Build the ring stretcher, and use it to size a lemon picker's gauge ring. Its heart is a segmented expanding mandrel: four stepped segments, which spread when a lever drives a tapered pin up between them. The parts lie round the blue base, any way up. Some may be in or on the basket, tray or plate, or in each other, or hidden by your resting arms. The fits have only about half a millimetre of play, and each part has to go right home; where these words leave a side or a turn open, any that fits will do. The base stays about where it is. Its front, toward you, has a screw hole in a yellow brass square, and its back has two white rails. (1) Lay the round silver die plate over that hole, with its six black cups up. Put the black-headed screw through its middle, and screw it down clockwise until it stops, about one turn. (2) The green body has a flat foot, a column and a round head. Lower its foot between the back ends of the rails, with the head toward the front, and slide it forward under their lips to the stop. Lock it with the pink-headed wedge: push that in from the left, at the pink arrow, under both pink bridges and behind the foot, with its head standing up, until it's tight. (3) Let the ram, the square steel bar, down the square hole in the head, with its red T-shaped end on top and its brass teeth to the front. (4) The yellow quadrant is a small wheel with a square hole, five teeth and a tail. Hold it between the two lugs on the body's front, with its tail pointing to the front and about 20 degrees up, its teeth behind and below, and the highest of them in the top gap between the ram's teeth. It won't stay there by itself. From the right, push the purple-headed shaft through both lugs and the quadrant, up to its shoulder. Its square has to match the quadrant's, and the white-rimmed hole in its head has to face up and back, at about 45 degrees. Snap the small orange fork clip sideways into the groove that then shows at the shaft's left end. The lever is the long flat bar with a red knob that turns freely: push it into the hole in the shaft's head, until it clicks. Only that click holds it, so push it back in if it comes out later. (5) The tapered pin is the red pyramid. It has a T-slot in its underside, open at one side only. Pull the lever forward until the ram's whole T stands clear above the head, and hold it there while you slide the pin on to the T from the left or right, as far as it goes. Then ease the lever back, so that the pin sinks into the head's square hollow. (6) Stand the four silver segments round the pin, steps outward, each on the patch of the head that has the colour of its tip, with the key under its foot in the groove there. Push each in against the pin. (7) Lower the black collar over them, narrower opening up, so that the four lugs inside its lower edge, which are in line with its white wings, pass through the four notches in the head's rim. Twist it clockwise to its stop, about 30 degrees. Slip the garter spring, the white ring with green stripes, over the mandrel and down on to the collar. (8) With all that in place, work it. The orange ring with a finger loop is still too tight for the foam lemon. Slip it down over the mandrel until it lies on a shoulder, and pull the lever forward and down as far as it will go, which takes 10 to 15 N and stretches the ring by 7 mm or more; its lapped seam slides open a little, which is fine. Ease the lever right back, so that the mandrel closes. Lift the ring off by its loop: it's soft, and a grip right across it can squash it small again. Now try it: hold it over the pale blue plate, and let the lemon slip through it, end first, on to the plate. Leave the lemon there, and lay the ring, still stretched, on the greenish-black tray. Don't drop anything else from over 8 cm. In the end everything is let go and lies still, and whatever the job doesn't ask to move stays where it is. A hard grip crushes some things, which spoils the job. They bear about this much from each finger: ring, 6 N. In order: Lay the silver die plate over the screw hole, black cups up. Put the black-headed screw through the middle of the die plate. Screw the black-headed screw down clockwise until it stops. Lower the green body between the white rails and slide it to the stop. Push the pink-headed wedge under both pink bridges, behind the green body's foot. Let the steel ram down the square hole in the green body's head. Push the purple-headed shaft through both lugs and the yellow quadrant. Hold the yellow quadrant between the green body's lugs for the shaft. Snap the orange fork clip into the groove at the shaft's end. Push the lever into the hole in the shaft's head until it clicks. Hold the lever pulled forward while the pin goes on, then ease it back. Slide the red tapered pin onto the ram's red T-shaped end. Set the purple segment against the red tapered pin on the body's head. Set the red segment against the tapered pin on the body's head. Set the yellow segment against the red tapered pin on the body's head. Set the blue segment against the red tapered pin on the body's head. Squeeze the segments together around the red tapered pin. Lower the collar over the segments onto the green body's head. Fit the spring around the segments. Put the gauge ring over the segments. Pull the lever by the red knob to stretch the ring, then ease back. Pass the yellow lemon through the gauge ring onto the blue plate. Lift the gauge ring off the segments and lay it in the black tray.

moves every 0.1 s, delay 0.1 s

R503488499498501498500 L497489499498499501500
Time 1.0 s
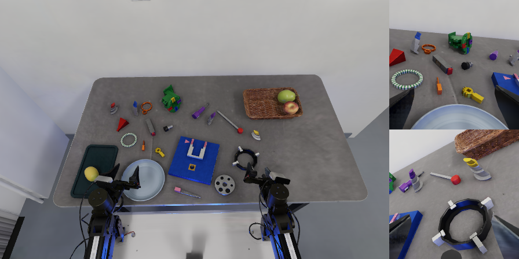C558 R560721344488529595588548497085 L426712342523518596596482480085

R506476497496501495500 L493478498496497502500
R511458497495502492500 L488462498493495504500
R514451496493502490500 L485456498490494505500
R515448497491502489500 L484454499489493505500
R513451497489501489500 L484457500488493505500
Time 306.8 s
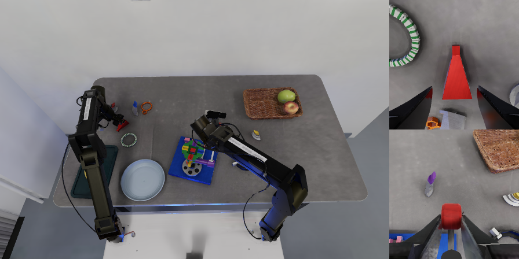C558 R519696377521565573596499473020 L394733412511597521413499549047

R501495503
R501495503
R501495503
R501495502
R500497500501501501490
R500500498499500500490
hold
R500502497
R500503496498500500490
R499503496
R499503496
R499503496
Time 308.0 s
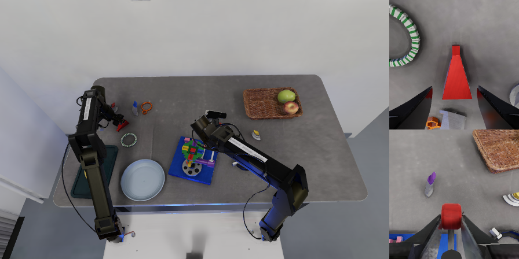C558 R520696377521565573596500473020 L394733412511597521413499549047

R499503497
R499503497
R499503497
R499503497
R499503497
R499503497
R499503498
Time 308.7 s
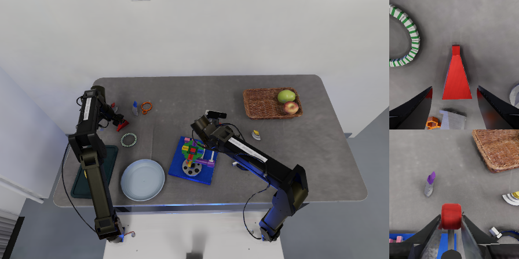C558 R520696377521566573596500472020 L394733412511597521413499549047

R499502498
R499502499
R499502499
R499502499
R499503499
R499503499
R499503499
R499503499
R499503499
R499502499
R499502499
R499502499
R499502499
R499502499
R499502499
R499502499 L500508502
L500515503499500499500
L500521505
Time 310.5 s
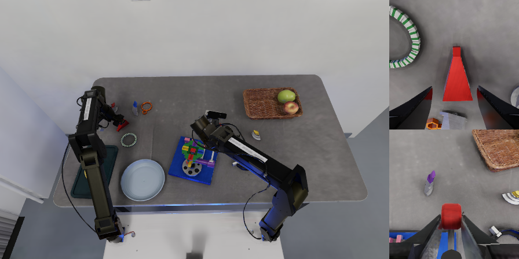C558 R520696376521566572596500473020 L394734412511597520413499549047

L501525506
L502524506
L503522506
L504517505
L504514505
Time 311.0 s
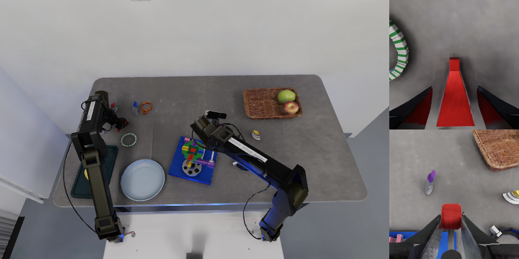C558 R519696376521566572596500473020 L394744413511597519413500549047

L503508503
L502505502
L502503501499501500494
L501502501499501500494
L502503500499500500488
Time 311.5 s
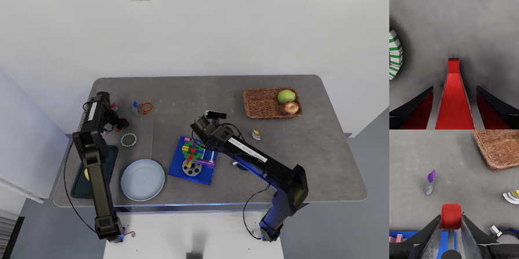C558 R519696376520566572596500473020 L395746414511597520413500549043

L501503500500500500488
L501503500500500500488
L501501501500500500488
L501500501500500500488
L501500501500500500488
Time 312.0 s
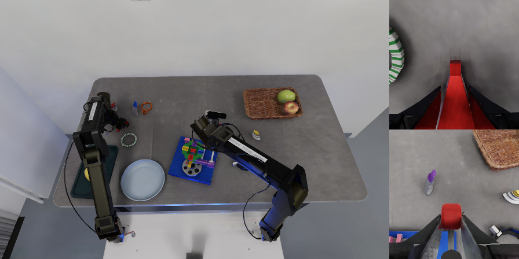C558 R519696376520566572596500473020 L395746414511598519413501549028

L501500502501500500494
L501500502501500500494
L501495502501500500494
L501490502500501500504
L501483502
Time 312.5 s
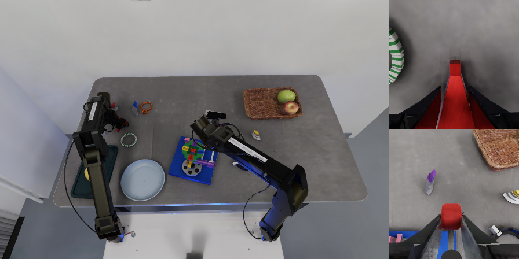C558 R519696376520566572596500473020 L395746414511598519413500549028

L502481501
L502487499
L502493499
L502498499
hold
